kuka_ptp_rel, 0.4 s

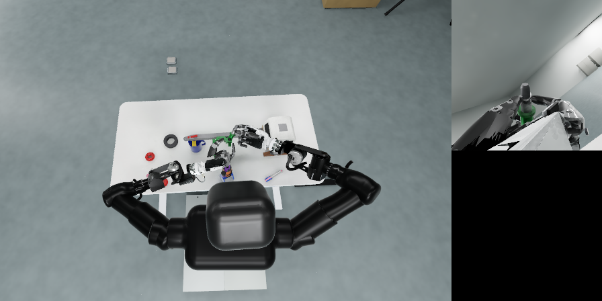R joints 121 -52 -40 112 54 19 9, 379 -20 431, 8 88 46, 74 26 -62, 13, tips -17 124 197, -18 158 214, -29 117 165, -49 121 160, -70 124 156. L joints -51 47 -23 -118 -121 -4 29, 336 7 401, 81 -44 38, -44 -89 -11, 37, tips 19 101 206, 21 168 209, 30 114 158, 51 119 153, 72 125 149. Camera 2 26 1207, 35 -1 -94, 0 -100 1

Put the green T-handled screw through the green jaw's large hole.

R: GRIP(0.0)
L: PTP_REL {A1 -1.37, A2 -1.63, A3 -0.56, A4 1.92, A5 -0.84, A6 1.15, A7 -0.70}
L: GRIP(35.3)
